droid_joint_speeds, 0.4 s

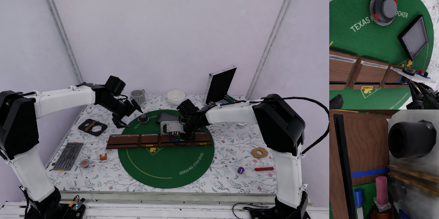R joints 43 118 81 -26 2 -52, 360 -75 38, 36 27 -89, 93 2 38, 19. L joints -27 102 81 -39 17 -64, 373 162 137, 30 -47 -83, 45 -70 55, 94. Camera -167 -1 655, 76 2 -65, 2 -100 0

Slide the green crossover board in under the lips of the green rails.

[0.03, -0.01, 0.00, -0.04, 0.01, 0.02, 0.67, 0.00, 0.00, 0.00, 0.00, 0.00, 0.00, 0.00]
